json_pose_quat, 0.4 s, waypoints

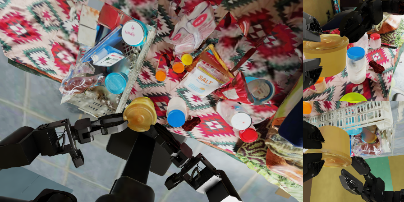R 300 42 280, 22 92 -33, 14 31 94, 8. L 284 157 295, 39 -75 -53, -24 47 -85, 33. Camera 610 91 797, -39 0 -92, 37 -91 -16
{"right": {"position": [0.300, 0.042, 0.280], "rotation": [0.047, 0.122, 0.806, 0.577], "gripper": 0.008}, "left": {"position": [0.284, 0.157, 0.295], "rotation": [0.116, -0.207, 0.851, -0.469], "gripper": 0.033}}

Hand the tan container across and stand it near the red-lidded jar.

{"right": {"position": [0.287, -0.012, 0.277], "rotation": [0.065, 0.138, 0.806, 0.572], "gripper": 0.000}, "left": {"position": [0.274, 0.174, 0.308], "rotation": [0.063, -0.284, 0.839, -0.461], "gripper": 0.074}}
